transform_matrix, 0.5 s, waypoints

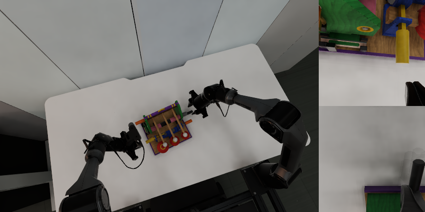R 380 -127 70, -2 26 -97, -99 -11 -1, 36. L 293 184 85, -15 -54 -83, -94 -19 30, 0. Camera 197 119 916, 29 -10 -95, -33 -94 0
right matrix: 0.106 -0.994 -0.021 0.380 -0.960 -0.108 0.258 -0.127 -0.259 -0.008 -0.966 0.070; gripper: 0.036
left matrix: 0.319 -0.935 -0.152 0.293 -0.820 -0.192 -0.540 0.184 0.476 0.297 -0.828 0.085; gripper: 0.000

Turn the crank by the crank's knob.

right matrix: 0.109 -0.994 -0.026 0.379 -0.960 -0.112 0.255 -0.132 -0.257 -0.002 -0.966 0.055; gripper: 0.035
